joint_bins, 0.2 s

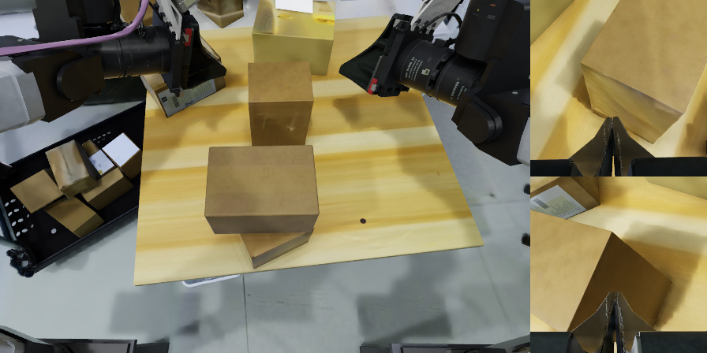R joints 14 90 56 15 -24 21, 425 -124 183, 74 60 -30, 44 -77 -47, 0. L joints -18 97 69 1 39 16, 417 74 187, 47 -81 -35, -86 -51 3, 0. Camera 57 -1 548, 44 1 -90, 1 -100 0

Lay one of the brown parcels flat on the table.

129 130 126 135 128 129 0 128 131 128 132 130 129 0
